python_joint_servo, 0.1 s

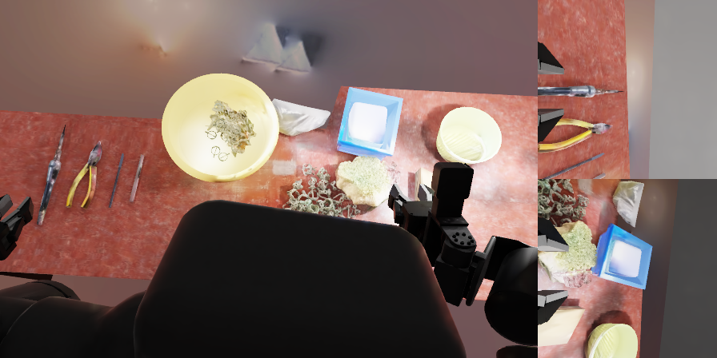R joints 5 -75 40 -142 -76 13 -53, 320 -205 173, 70 13 -70, 18 -98 0, 42. L joints 72 38 29 -104 49 -12 -10, 180 540 103, 82 6 -57, 8 -100 0, 37. Camera 69 9 900, 30 6 -95, 18 -98 0
right.servo_j([0.085, -1.310, 0.700, -2.482, -1.327, 0.223, -0.919])
right.gripper.move(0.042)
left.servo_j([1.258, 0.656, 0.514, -1.818, 0.859, -0.201, -0.169])
left.gripper.move(0.037)

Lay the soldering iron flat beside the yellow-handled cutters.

finish()
